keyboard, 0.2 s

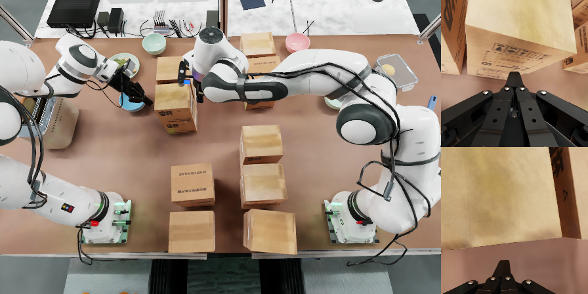R -104 817 538, -21 98 4, 4 -4 100, 0. L -323 824 524, 64 73 -24, 9 -39 -92, 1. Camera 1025, -1 93 36, 100 1 0

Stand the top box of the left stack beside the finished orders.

L> x1
